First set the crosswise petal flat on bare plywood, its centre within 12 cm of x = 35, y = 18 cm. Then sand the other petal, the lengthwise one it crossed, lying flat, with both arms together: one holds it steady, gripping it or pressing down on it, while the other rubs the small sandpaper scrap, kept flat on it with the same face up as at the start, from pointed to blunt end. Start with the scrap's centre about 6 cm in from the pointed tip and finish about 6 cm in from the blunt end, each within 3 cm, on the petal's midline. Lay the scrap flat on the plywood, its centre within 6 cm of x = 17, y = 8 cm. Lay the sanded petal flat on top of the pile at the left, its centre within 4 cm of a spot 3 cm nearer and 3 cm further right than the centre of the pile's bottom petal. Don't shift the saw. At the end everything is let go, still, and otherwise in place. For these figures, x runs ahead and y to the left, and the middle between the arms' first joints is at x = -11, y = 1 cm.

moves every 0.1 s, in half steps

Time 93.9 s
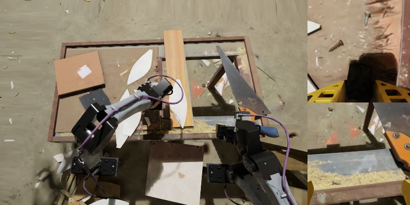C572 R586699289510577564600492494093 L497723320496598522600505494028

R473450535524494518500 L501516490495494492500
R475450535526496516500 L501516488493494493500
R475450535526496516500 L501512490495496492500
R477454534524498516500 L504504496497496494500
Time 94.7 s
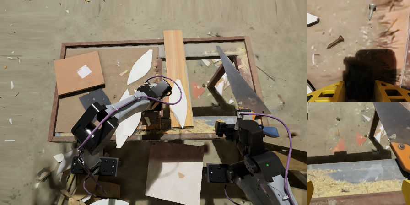C572 R583694292504571570600499496093 L497725319498598520600503498028

R499490510506502503500
R500496504
hold
hold
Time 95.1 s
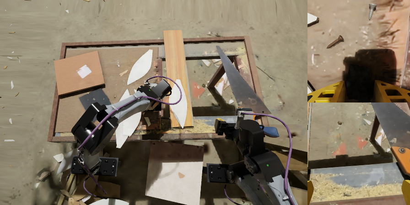C572 R583693293503569572600500495093 L497726319498598520600503498028

hold
hold
L502498500500502498514
L502498500500502498511
L500496502500502500507
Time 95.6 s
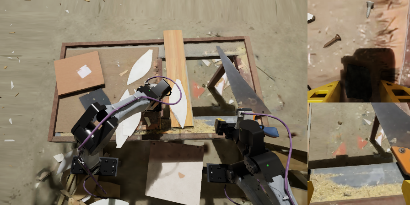C572 R583693293503569572600500495093 L497726319500598519600501498040

L498496502
L498496502
L498496502
L498482502504500500500
L498468502506500497500
L500430504510498495500
L500392504511496491500
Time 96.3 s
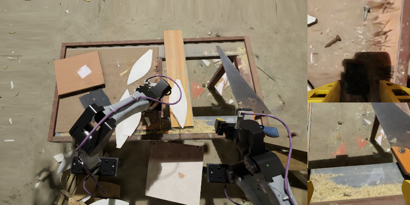C572 R583693293503569572600500495093 L498722319502598521600499498040

L528376497504492496540
L558372494498488498540
L579410488492486503536
L577464470485486510515
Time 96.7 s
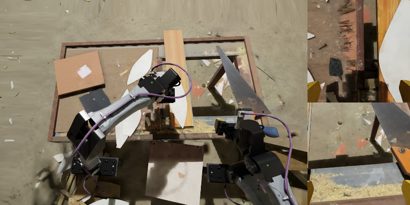C572 R583693293503569572600500495093 L510701322510596527599490500089

L564512458478486518508
L535524464480486518500
L541510472485486514500
L554498475489486511500
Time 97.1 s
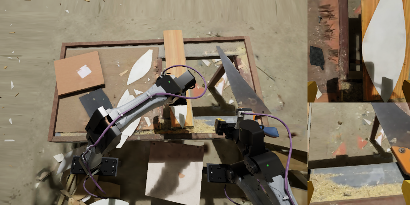C572 R583693293503570572600500495093 L520702319505598520600494505092

L572496477489486509500
L554506473489490511500
L525530471487488513500
L506546475485488516500
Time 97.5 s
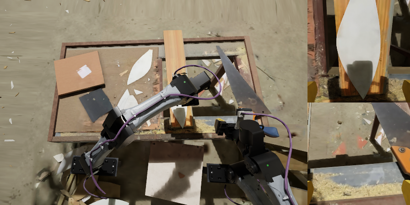C572 R583693293503570572600500495093 L530701317506598518600493507092

L506552481487488513500
L511548487491490511500
L511540485493492509500
L511530487495492507500
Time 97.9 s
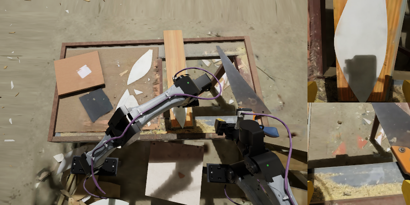C572 R583693293503570572600500495093 L531708317501599514599497512092

L509526487497494506500
L505528489497494506500
L503530490497496506500
L503534492497496506500
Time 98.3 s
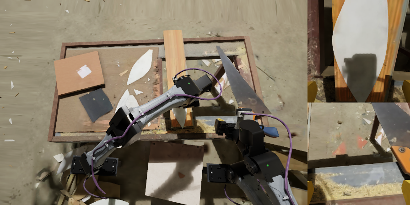C572 R583693293503570572600500495093 L532709316501599513599497514092

L503536492497496506500
L503536492497496506500
L503536492497498506500
L501534492497498506500
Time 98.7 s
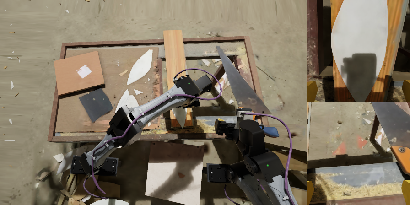C572 R583693293503570572600500495093 L532709316501599513599497514092

L501534492497498506500
L499532492497498508500
L499530492497498508500
L499526492497498506500
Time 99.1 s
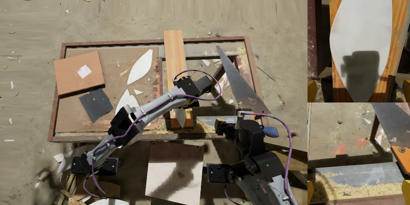C572 R583693293503570572600500495093 L532713316499599511599499515092

L501512494
L502500496
hold
hold
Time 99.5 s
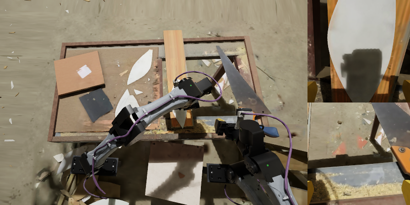C572 R583693293503570572600500495093 L532714315498599511599500515092

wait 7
L501508494
L503518488
L503530488500502500500
L503540490
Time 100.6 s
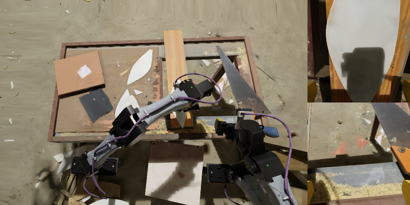C572 R583693293503570572600500495093 L532716313497599510599501515092

L504536498
L508528503504500496500
L509522505504500496500
L506522503
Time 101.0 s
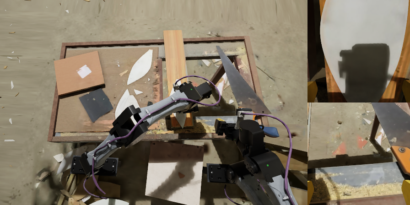C572 R583693293503570572600500495093 L532719313497599510599502514092

L504526504
L502524502
L502522502
L502526502
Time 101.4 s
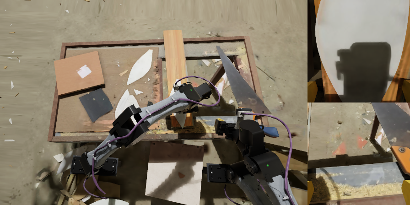C572 R583693293503570572600500495093 L533721313498599510599501514092

L500524500
L502520502
L502514502
L502514502
